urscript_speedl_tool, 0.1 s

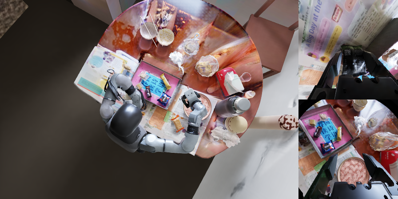R 225 1127 165, -22 78 58, 86 -12 49, 63. L -74 1299 140, -2 99 17, -8 -17 98, 51. Camera 1320, 0 99 12, 100 0 0

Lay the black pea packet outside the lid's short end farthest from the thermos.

speedl(in_tool([0.000, 0.000, 0.000, 0.00, 0.00, 0.00]), a=5) # right
rq_move(58) # right
speedl(in_tool([-0.001, 0.021, -0.110, 0.02, 0.01, 0.00]), a=5) # left
rq_move(109) # left
